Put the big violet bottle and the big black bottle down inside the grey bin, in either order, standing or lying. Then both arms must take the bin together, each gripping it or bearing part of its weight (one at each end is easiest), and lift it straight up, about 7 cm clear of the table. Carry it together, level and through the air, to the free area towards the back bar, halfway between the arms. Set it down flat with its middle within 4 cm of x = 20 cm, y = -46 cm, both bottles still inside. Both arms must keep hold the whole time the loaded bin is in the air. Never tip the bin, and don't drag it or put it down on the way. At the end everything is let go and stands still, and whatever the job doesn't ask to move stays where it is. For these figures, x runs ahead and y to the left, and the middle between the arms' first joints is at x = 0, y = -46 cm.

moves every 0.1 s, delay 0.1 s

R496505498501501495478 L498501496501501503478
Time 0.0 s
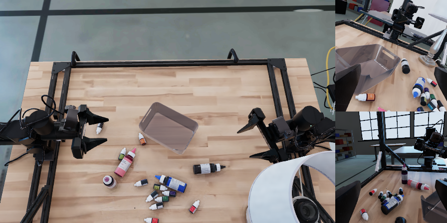C566 R554704312406493466466505594080 L448711326599511507510466406080

R492511496502501490478 L497502491502502507478
R485516494505503479486 L493505481504503515486
R480522493507504471500 L490507474505504521500
R480523492508505466500 L487508467507505526500
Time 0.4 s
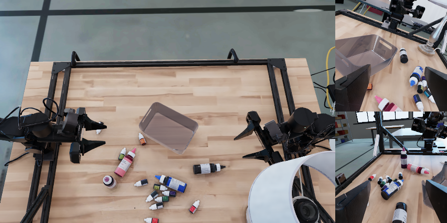C566 R549712310407521470471507596059 L445713319596529503511473404058

R481523493508506464500 L486509465508505528500
R483521493509506464500 L485509464508506528500
R485519494509505465500 L484509465508506528500
R486518494508505464500 L485508464507506528500
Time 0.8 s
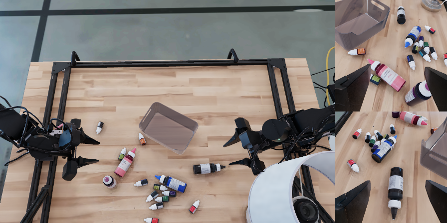C566 R543722307429568483482506598059 L439716304577564499510487401058

R487516494507505464500 L485508465507505528500
R489513495507505468500 L488507471506504523500
R490512496506504472500 L490506477506504519500
R493508497504503481500 L493504485504503513500
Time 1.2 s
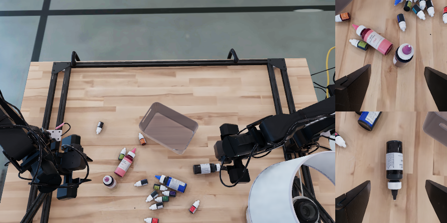C566 R539729305467594496491501600059 L435719293551586503507500400058

R495504498503502488500 L495503490502502508500
R497501499501501495500 L498501496501500504500
R498499499
R498498499
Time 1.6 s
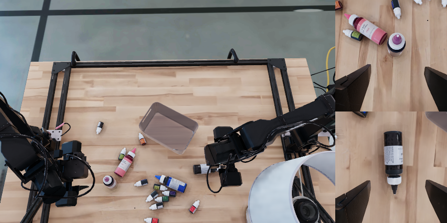C566 R538730305477597499493499600059 L433720290545589504505502400058

R498498499
R499498500
R499498499
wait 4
R496509499 L505509500
R493517499500499500500 L509517499
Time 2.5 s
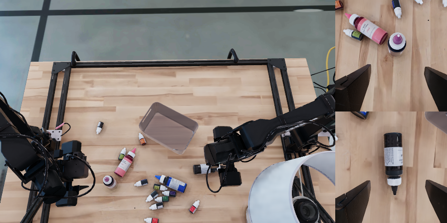C566 R537730304476597499493499600059 L434721290544590504506502400058

R488534499500498500500 L518532499
R484546498 L524543499
R487544499 L522542500
R490535499 L518534500
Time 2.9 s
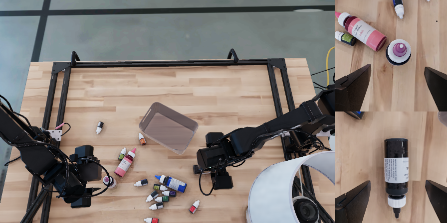C566 R532746304476597498491499600059 L442736290544590504505502400057

R493523500 L513522499
R496517500 L508514500
R499508501500499500460 L503507500500501500460
R500504500500499500460 L502503500500501499460
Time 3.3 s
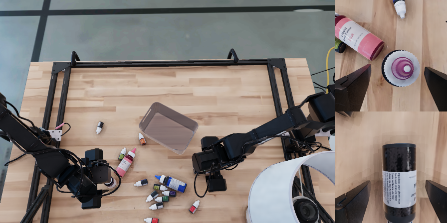C566 R531753303476597498491499600047 L445742290544590504506501400045

R500502500500500499460 L501501500500500499460
R501501500500500499467 L500500500500500500468
R500501500500500500468 L500500500500500500468
R500501500500500500468 L500500500500500500468
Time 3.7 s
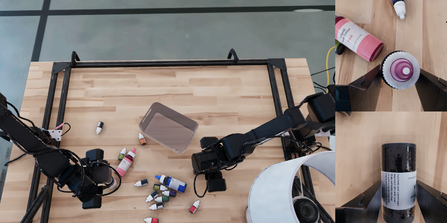C566 R530753303476597498490500600034 L445742290545589504505501400032

hold
hold
R500491500 L500496500
R500482500 L500492500
R499461500501501501490 L501481500
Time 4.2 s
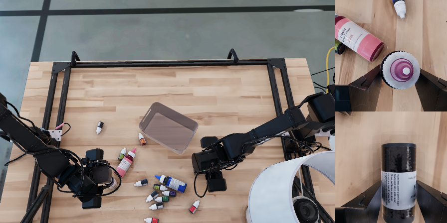C566 R531750304478597498490499600034 L445742290544590504505502400032

R498445500501502502490 L502472500
R491440507503504503490 L504464503
R485444515504506503490 L506461506
R471467530504507503490 L511460510
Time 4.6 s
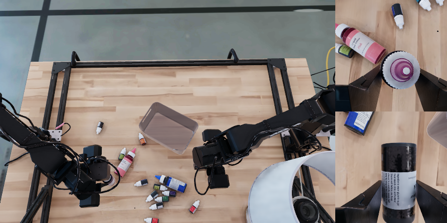C566 R527729306475597503495496600034 L447729291544590504505501400032

R460487542504506503490 L514461513
R455500547504505503490 L520468519500499500490
R454498546504505503490 L524475523
R454499546503506503490 L526487525
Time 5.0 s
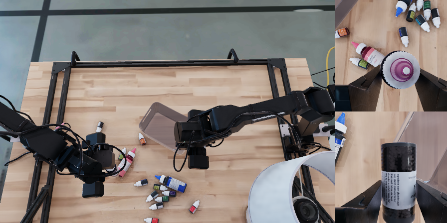C566 R510726323472595510504491600034 L454716299544590504507501400032

R454499547504506503490 L525495524
R459499542503505503490 L521499520
R464499537503504502490 L518498516500499499490
R475499525502503502490 L512499510
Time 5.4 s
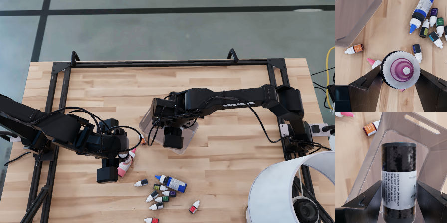C566 R493727339470594516512487598034 L462715307544590504507501400032

R484499516 L508499507
R493499506 L503499503
R497499502
hold
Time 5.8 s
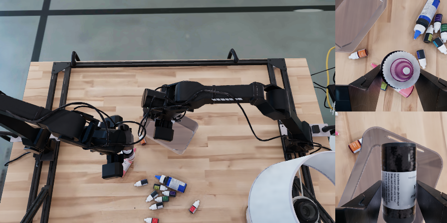C566 R489727344469594517513486598034 L464715309544590504507501400032

hold
hold
R500498501
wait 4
R500508501500500498490
R500517502500499496490
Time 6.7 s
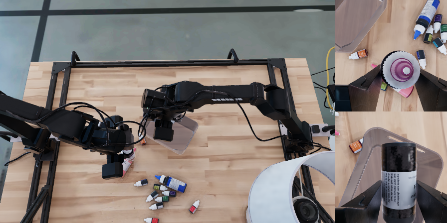C566 R489728343470594517513486598034 L464715309544590504507501400032

R500535503500498493490
R500548502499498491490
R500546500499499494490
R501537500
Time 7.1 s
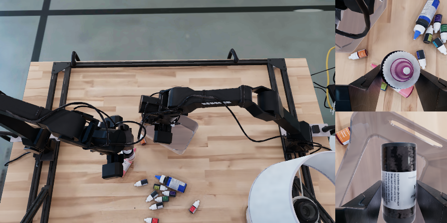C566 R490744344479597516509486599034 L464715309544590504507501400032

R500523500
R500516501
R500507500500500500514
R500501500500500500514
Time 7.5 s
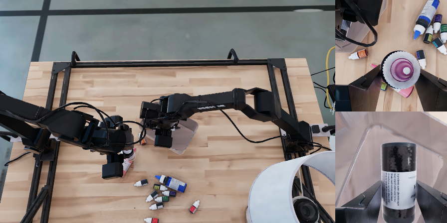C566 R490751344478596516509486599034 L464715309544590504507501400032

R501490499500500500512
R500480500
R500459500500499502500
R501444500501499504500
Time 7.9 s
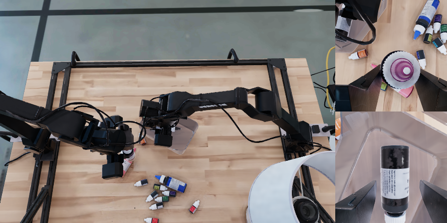C566 R490743344478596516509486599046 L464715309544590504507501400032

R524453497502485499483
R548470493504471493483
R562486490505462489489 L506500503
R565491491504461488500 L513500507
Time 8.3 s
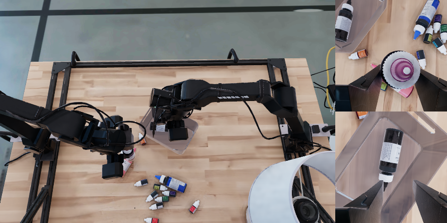C566 R505727342479597512476483596030 L465715309544590504507501400032

R566494491504460489500 L528501515
R567495490505460490500 L539501521
R560495491504464492500 L539501523
R554495492504467492500 L535500519
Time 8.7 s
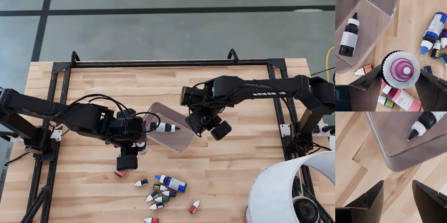C566 R530724339487599508428485568030 L478715317544590504508501400032

R537497495502477495500 L524501513
R524499497501486496500 L516500508
R510499498501494498500 L506501503
R504500499
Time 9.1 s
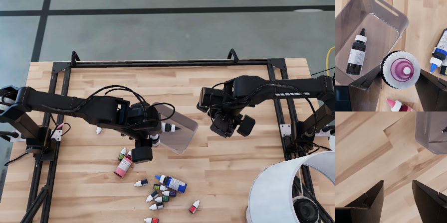C566 R541722338491599507414488549030 L485715321544590504508501400032

hold
hold
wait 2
L507501504
L515502509
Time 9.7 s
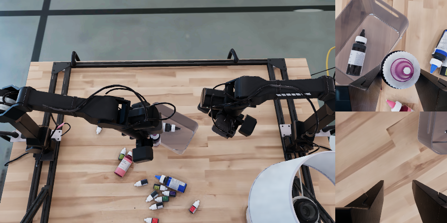C566 R542722338491599507413488549030 L486716321544590504507500400032

L531503518
L544505524
L539520522
L528534516
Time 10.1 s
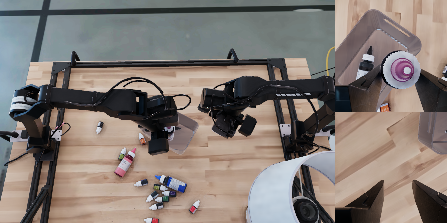C566 R542722338491599507413488549030 L500720330544590504508500400032

L514542508
L505543503
L501534500
L500526499
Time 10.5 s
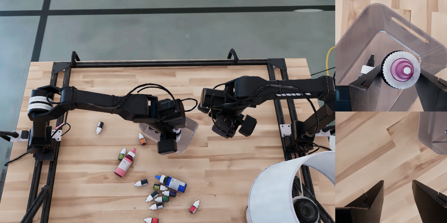C566 R542722338491599507413488549030 L503736332543590503508500400032

L500516499
L500513500
L500506501
L500502500
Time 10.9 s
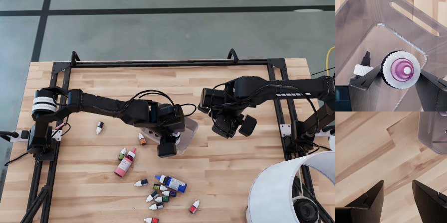C566 R542722338491599507413488549030 L503742331543590503507500400032

L500500500500499500520
L500499500500499500520
L497492500500500500517
L493486500
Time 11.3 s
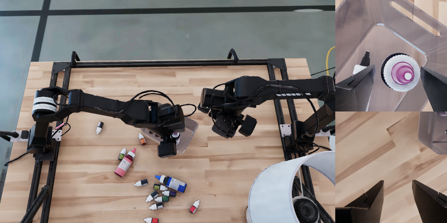C566 R542722338491599507413488549030 L502741331543590503508500400050

L482476504498493501500
L472471509496486503500
R492501497 L467480518492475506500
R486505494 L466493525490467507500
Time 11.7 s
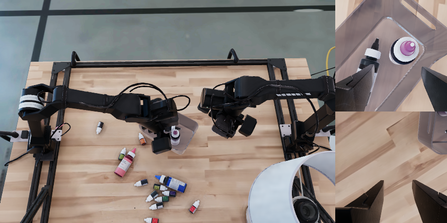C566 R541722338491599507413488548030 L493731334539592506524496403051

R470510488 L466500528488463508478
R457514483500501501500 L466500528488463508478
R455513481 L468498526489465508487
R461512484 L469498525490467507500
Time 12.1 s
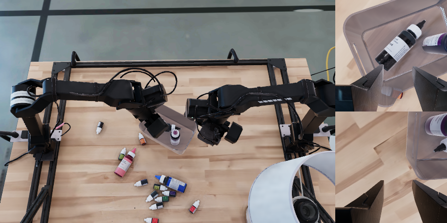C566 R526727331490599507414488549030 L480730345524597509570489430029

R473509489 L478499518493476505500
R482506493 L485500511495484503500
R492503497 L494500503498493501500
R498501499 L498500501
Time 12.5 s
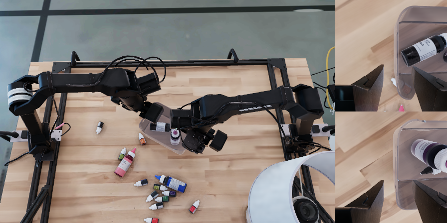C566 R518730328490599507414488549030 L473730350518598507586488451029

hold
hold
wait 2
R499507501 L502508501
R499515501 L505515501
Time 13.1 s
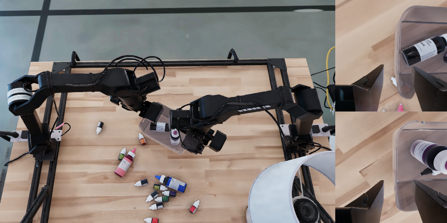C566 R518731328490599507414488549030 L473730350518598507586488451029

R498523501500499499500 L506523501
R497526502 L507527501
R497521501 L504522501
R499515501 L503514501
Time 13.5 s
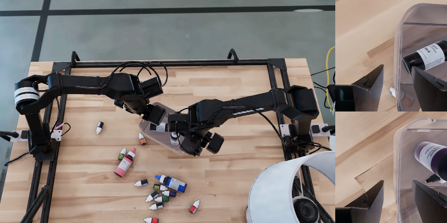C566 R518740329491599507414488549030 L476740351518598507586488451029

R499508500500500500471 L501508500500499501471
R500504501500500500471 L500504500500499501471
R500501500500500500484 L500501500500500500484
hold
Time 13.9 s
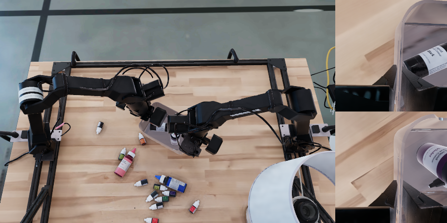C566 R517742329490599507414488549003 L476742351517598507586488451003

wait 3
R500495500 L499496500
R500489500 L500490500
R499478500 L500477501
R499467500 L501467501
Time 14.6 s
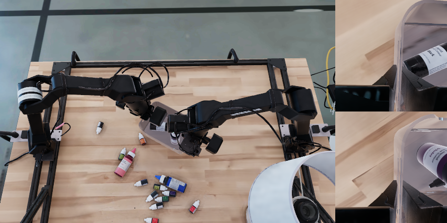C566 R518738329491599507414489549003 L476738351517598507587489451003

R499464500 L501464500
R500466500 L500466499
R500476500 L501475500
R499484499 L501484500
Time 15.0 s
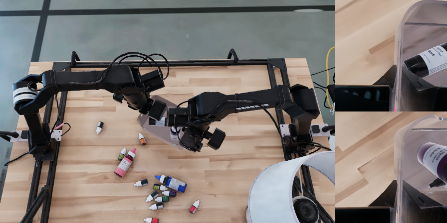C566 R517726329491599507414489549003 L476725351517598507587489451003

R499492499 L501492500
R499496499 L501497500
hold
hold
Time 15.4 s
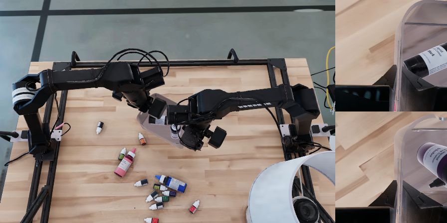C566 R517724329491599507413489549003 L476724351517598507587489451003

hold
R499499505 L501499506
R500499511 L501499511
R500499523 L501499523
R501500532 L502498532
R501500538 L502498538
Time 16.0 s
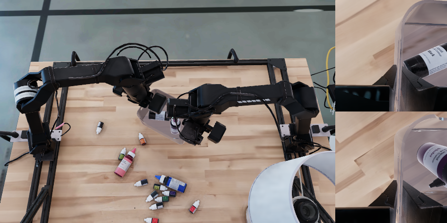C566 R517724337491599508414489549003 L476724359517598507587489451003

R500500540 L502498541
R501500541 L502499541
R501500541 L503499542
R501504538 L502504539
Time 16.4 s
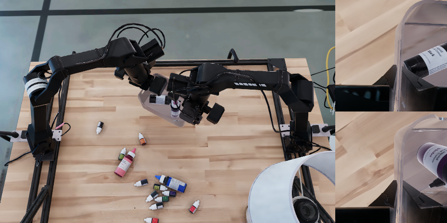C566 R518724353491599507414489549003 L476724376517598507587489451003

R501509536 L502507536
R501521523 L501519523
R500529511 L501529511
R500533502 L501532503
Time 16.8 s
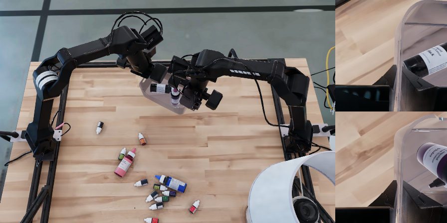C566 R518731363491599507413489549003 L476731386517598506587488451003

R500531500 L501530501
R500522499 L501521500
R501515499 L500515499
R500510500 L500510499
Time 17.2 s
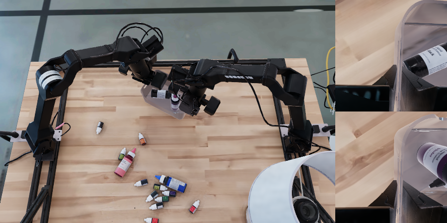C566 R518740363491599507414489549003 L476740386517598506586488451003

R501510500 L500509500
R501505499 L500505500
R501502500
hold
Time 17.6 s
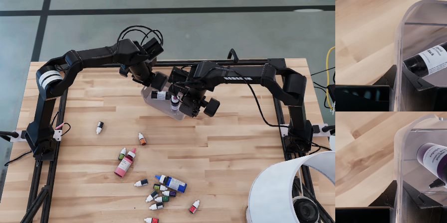C566 R518742363490599507414488549003 L476742385517598507586488451003

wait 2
R501502499
hold
R500500500500500500522 L500500500500500500522
R501500500500500500522 L500499500499500501522
R501493499500500500517 L498492500500500500516
R501484499 L497484499
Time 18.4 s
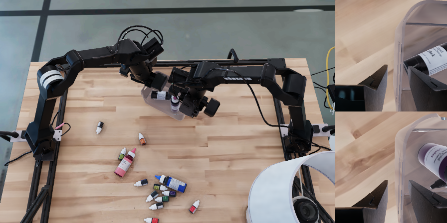C566 R518742363491599507414489549024 L476742386517598506587488451023

R507468496 L490470500
R514458492 L483458502
R521465487 L476463508
R526477484 L471476512
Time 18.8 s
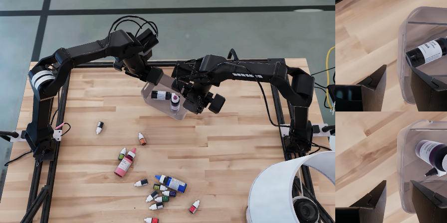C566 R523728360490599507413488549024 L470728387518598506587487452023

R521488488 L478487510
R514492492 L485492506
R506496496 L494496502
R502498498 L498497501
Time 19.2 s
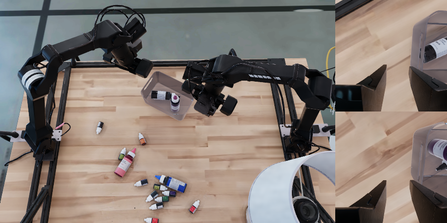C566 R529725357490599507413488549024 L464725390518598506587487452023

L500498499
L500498499
L500498499
L501498500
L500498500
hold
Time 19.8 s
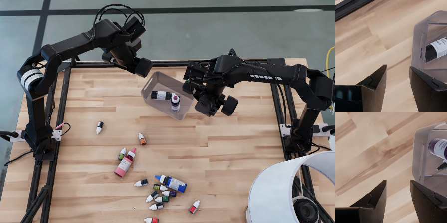C566 R529725357490599507413488549024 L464725390518598506587487452023

hold
hold
hold
hold
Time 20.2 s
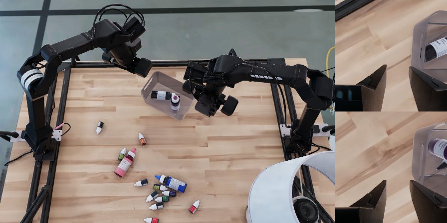C566 R529725357490599507413488549024 L464725390518598506587487452023

hold
hold
hold
hold
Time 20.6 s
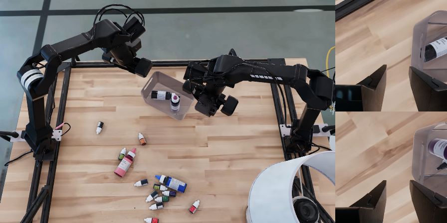C566 R529725357490599507413488549024 L464725390518598506586487452023

hold
hold
hold
hold
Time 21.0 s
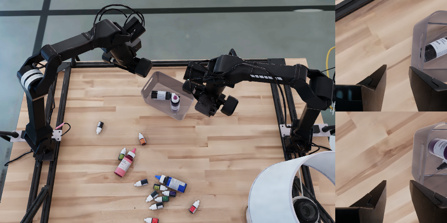C566 R529725357490599507413488549024 L464725390518598506586487452023

done
